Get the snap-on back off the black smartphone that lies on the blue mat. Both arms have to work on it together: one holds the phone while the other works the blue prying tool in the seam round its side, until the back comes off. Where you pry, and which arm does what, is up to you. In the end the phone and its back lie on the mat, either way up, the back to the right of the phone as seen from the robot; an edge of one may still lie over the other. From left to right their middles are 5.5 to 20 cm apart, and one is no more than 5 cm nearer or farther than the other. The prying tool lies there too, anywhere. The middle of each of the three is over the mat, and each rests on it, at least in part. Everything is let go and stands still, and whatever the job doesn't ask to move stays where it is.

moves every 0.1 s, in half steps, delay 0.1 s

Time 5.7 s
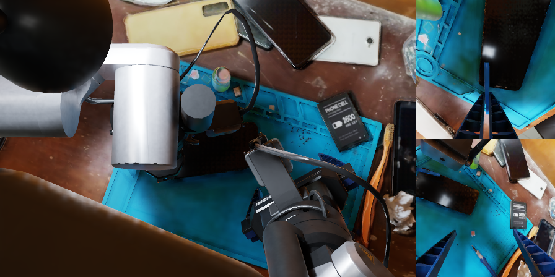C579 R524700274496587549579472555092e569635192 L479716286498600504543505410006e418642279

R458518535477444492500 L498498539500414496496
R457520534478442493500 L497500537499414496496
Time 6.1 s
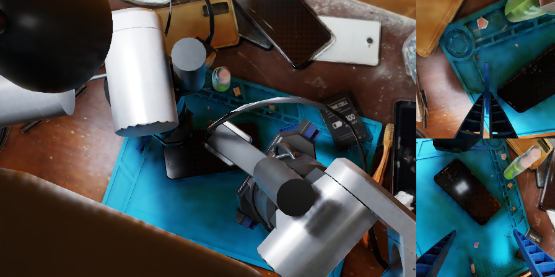C579 R515706278483594528546483587092e570632212 L478716294498600504588503453006e418644276

R458522529482438505500 L498500535499412496496e502504495
R453522529484436508500 L498502535499412496496e502500499
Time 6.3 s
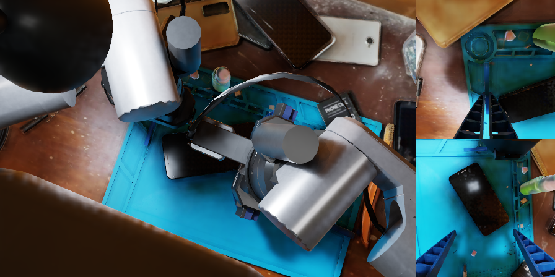C579 R510708280476596516524490596092e569630221 L478716297499600502599502485006e418645275

R457522521485444510500 L498500535499418496496
R463518521487452511500 L498500535499420496496
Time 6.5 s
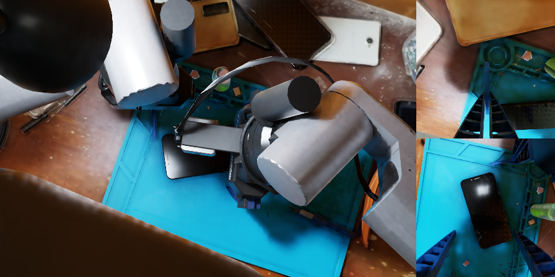C579 R505710282470595504503496600092e565629228 L478716301499600502599501515006e419645275

R475514512493466509500 L498500522497442499496
R484508508496480506500 L499500513499462498496e499494509
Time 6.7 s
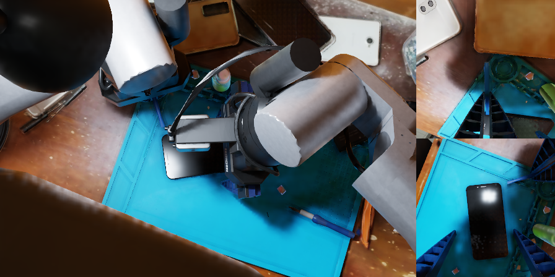C579 R503712283466594497489499599092e562629233 L477716304499600501593500538006e420645274

R493504503497492503500e497486520 L502500506499482498496e494492513
Re503486514 L500500504
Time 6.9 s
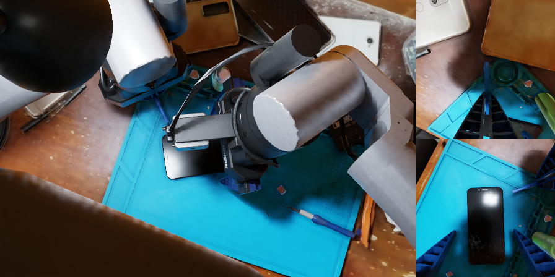C579 R501712283464593494486500599092e561628235 L477716304500600501589500545006e419645274

R505500502
R504500500
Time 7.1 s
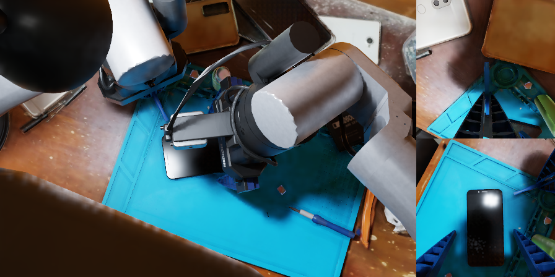C579 R501712284464593495485500599092e561627236 L477716304500600501589500545006e419645275

hold
hold
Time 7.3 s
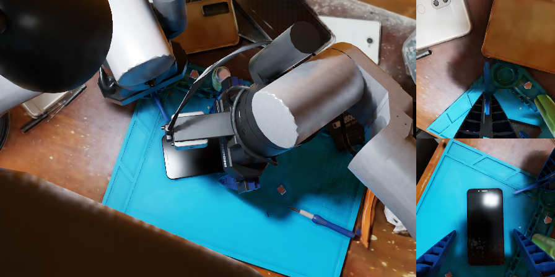C579 R502712284465593495486500599092e561627236 L477716304500600501589500545006e419645275

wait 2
R496510500500500500493
R492518501500500500493
R489524500
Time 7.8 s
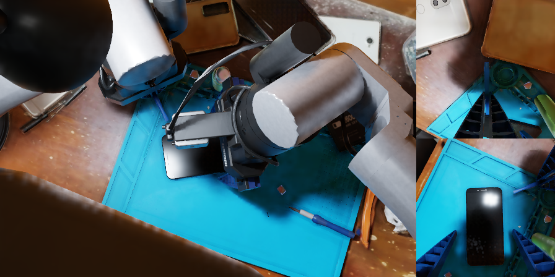C579 R501714284465593495486500599086e561627236 L477716304500600501589500545006e419645275

R490526497
R495522498e500480522
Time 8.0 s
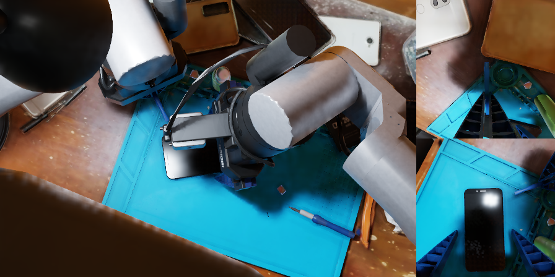C579 R500717284464593495486500599086e560627237 L477716304500600501589500545006e419645275

R498518501
R505512502
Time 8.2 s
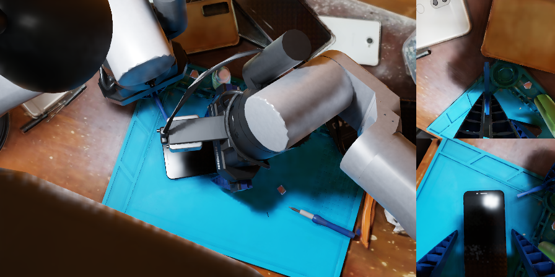C579 R500718284464593495486500599086e560625239 L477716304500600501589500545006e419645275

R504508500
R500504500500498500470
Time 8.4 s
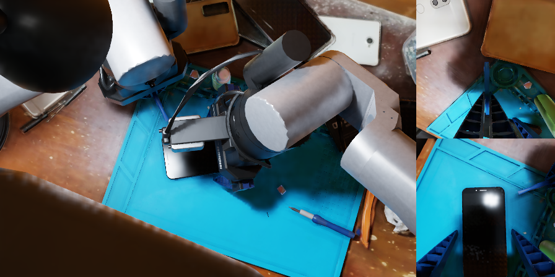C579 R500719284464593495486500599080e560624240 L477716304500600501589500545006e419645275

R500502500500498500470
R505500502502500499482
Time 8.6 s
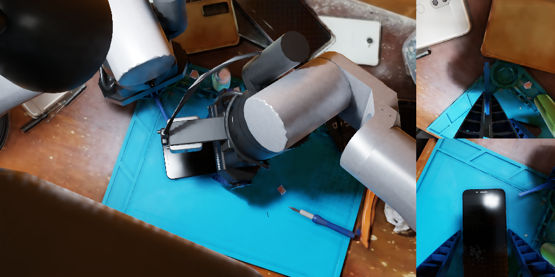C579 R500719284464593494485500599070e560623241 L477716304500600501589500545006e419645275

R504500500502500499487e500506496
R503500501499500498487e498508494
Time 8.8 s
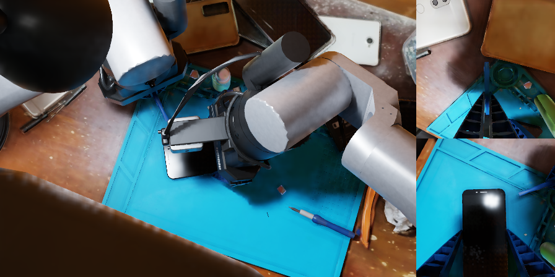C579 R500719284465593495485499599070e560623241 L477716304500600501589500545006e419645275

R497500499498500501487
R496500500
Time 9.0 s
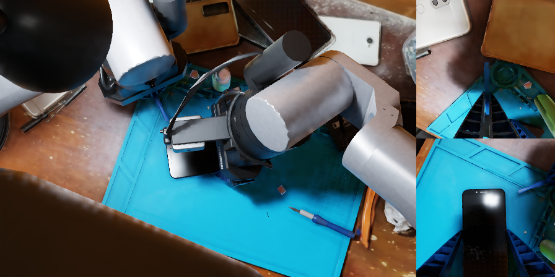C579 R500719284465593494486500599070e560623241 L477716304500600501589500545006e419645275

hold
hold
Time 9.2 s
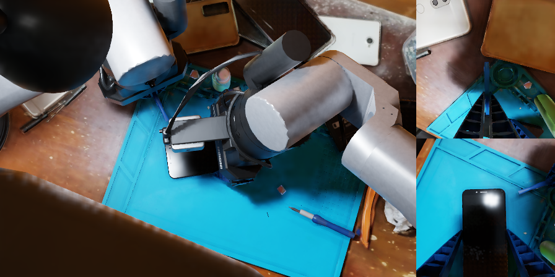C579 R500719284465593495485500599070e560623241 L477716304500600501589500545006e419645275

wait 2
R501496497500506500490
R502492495500512500490
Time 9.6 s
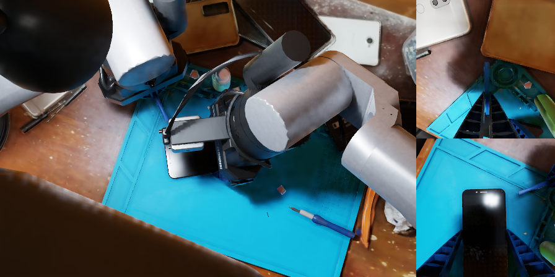C579 R500719284465593495487500599070e560623240 L477716304500600501589500545006e419645275

R515492483500540500490 L507500497
R524494474500566500490 L513500495e503488518
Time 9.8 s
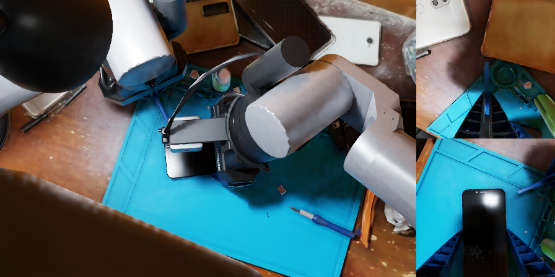C579 R501718283464593500501500600070e564623237 L478716304500600501589500545006e420644275

R529498459500578500490 L527500492e510486522
R526500456500578500490 L529500493
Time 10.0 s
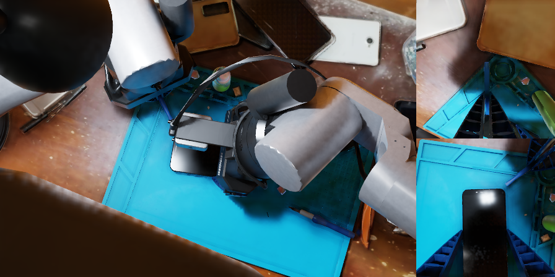C579 R504718280467594510529500596070e568623231 L480716303500600501589500545006e421644277

R514500469501550502490 L523500493
R515500466499554503490 L524500491
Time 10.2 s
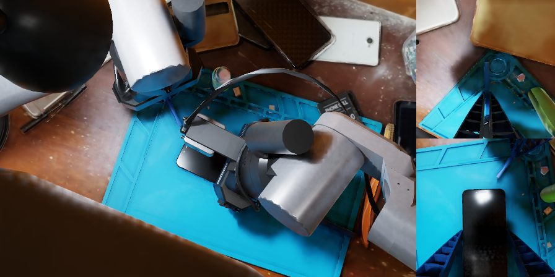C579 R506718276469594517548500588070e571625224 L484716302500600500589500545006e423643278

R526498467501578502490 L531500490e521488516
R528502451499578503490 L542500486e529484519
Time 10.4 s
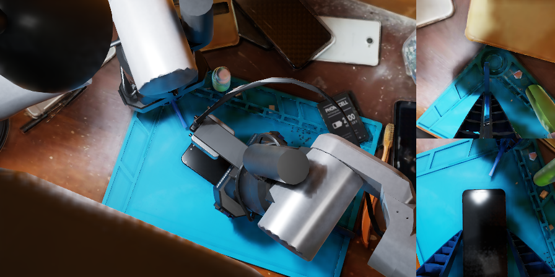C579 R509717275475593526571499570070e572628217 L487716300500600500589500546006e425642279

R523504448499568503490 L539498489
R522506457498540501490 L540500487
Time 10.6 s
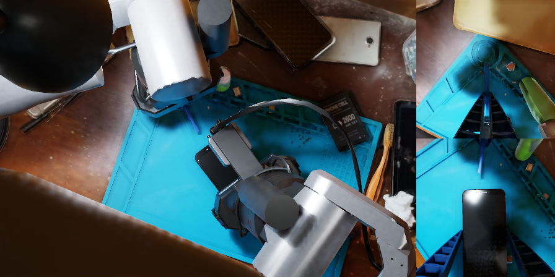C579 R512717270482593532586499550070e571632209 L491716300500600501589500545006e428641280

R517508461498514501490 L542502486497500499496
R516506479 L532510490e526486511
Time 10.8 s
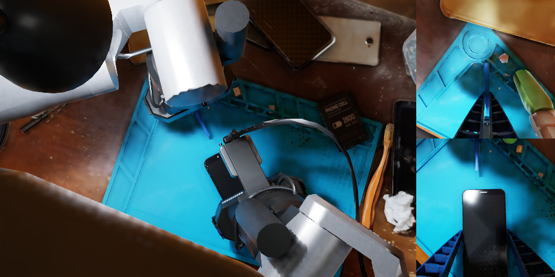C579 R514718266484593532589500545070e571633204 L496716297501600499589500545006e433640280

R509506490 L524516491e520484514
R502504499 L508516499
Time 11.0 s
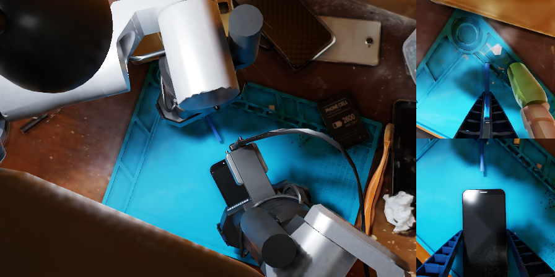C579 R514719265484593532589500545070e572632203 L498717297501600499589500545006e434639281

R502506499 L501514502
R502504499 L498510501
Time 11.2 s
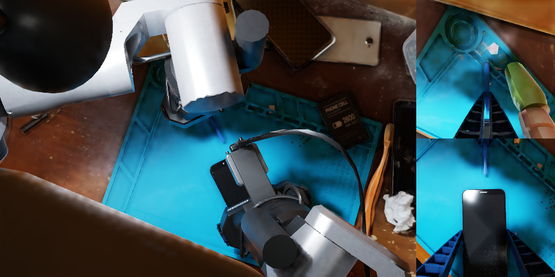C579 R514719265484593532589500545070e572632203 L499718297501600500589499545006e435639281

L494508500
L491506499
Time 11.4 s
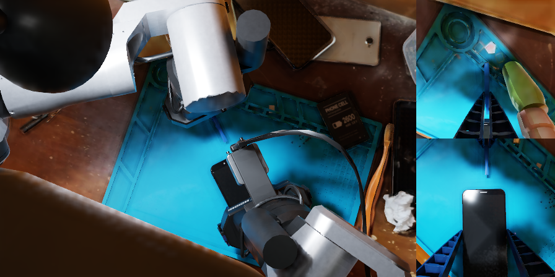C579 R514719265484593532589500545070e572632203 L500718297502600500589499545006e435639281

L491506499
L491506499
L491506499
L490506497
L490506497
L491506499
L491508499
L491508499
L490506497
L490506497
L490500497
L489494498
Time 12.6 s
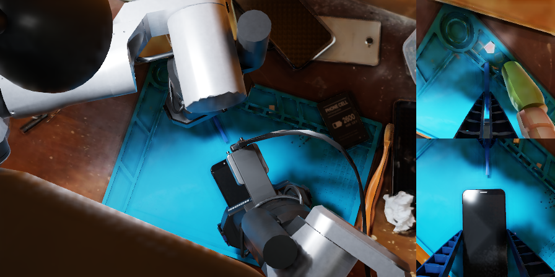C579 R514719265484593532589500545070e572632203 L499718297501600500589499545006e435639281

L491494499
L497496499
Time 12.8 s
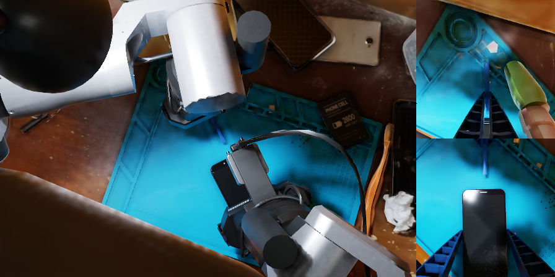C579 R514719265484593532589500545070e572632203 L499717296501600499589500545006e435639281

L500498489e496490512
L501500480e496490512
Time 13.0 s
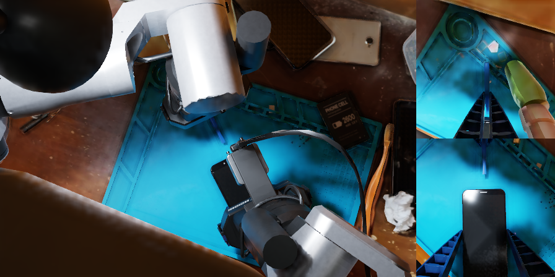C579 R514719265484593532589500545070e572632203 L499717295501600499589500546006e435638282

L501504487
L503508490
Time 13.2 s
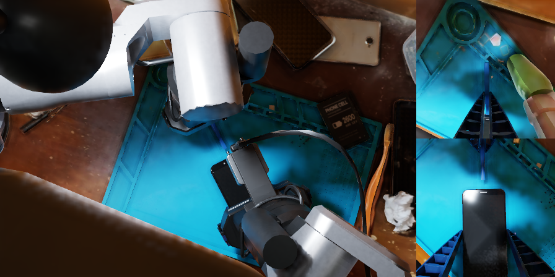C579 R514719265484593532589500545070e572632203 L499718293500600499589500545006e435638282

L502508495
L499508498
